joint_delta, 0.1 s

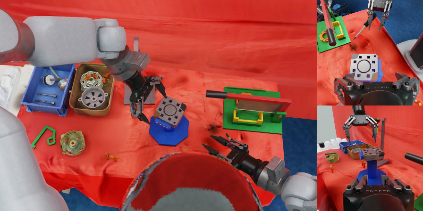R joints 26 29 -123 119 57 31 15, 374 -81 127, 54 77 -33, 82 -57 0, 35. L joints 125 63 -56 -92 -68 -9 47, 438 79 165, -17 -47 -87, -93 35 -1, 101. Camera -33 21 1107, 46 5 -89, 12 -99 0

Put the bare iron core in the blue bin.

R500500500500500500500499 L513516492525494500514501
